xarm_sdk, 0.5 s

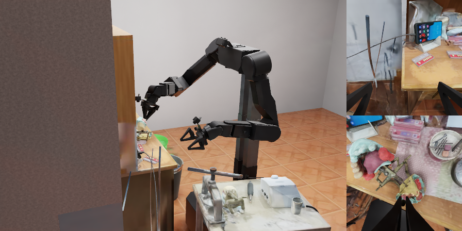R 504 -111 123, 43 29 -85, 31 -94 -16, 6. L 404 244 103, 94 -3 -35, -3 -100 1, 99. Camera 1017 1669 815, -34 -88 -34, -93 36 0
right.set_servo_cartesian([503.7, -110.5, 123.0, -169.2, -29.7, 12.8])
right.set_gripper_position(52)
left.set_servo_cartesian([404.3, 243.7, 103.3, 177.9, -69.7, 0.4])
left.set_gripper_position(844)

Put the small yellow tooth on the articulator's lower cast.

right.set_servo_cartesian([510.4, -122.0, 88.5, -169.0, -29.2, 11.2])
right.set_gripper_position(17)
left.set_servo_cartesian([404.2, 243.8, 103.1, 177.9, -69.6, 0.4])
